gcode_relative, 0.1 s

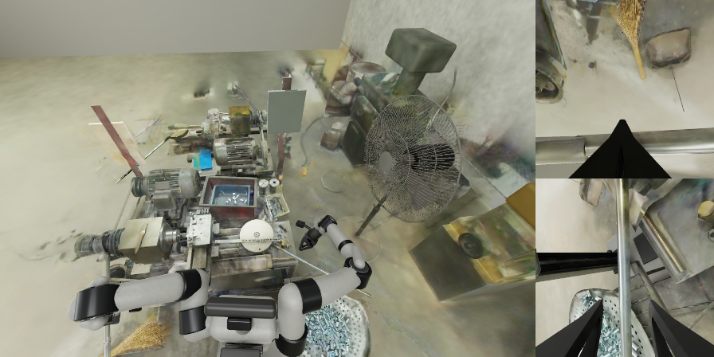R 372 -251 188, -37 58 -73, 68 -36 -63, 41. L 44 581 206, 0 37 -93, -97 -24 -9, 0. Camera -114 -61 1286, 66 0 -75, 2 -100 2

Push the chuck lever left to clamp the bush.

T1 G91 G1 X0.0 Y0.0 Z0.0 A0.0 B0.0 C0.0 S42.2
T2 G91 G1 X-2.7 Y4.8 Z0.2
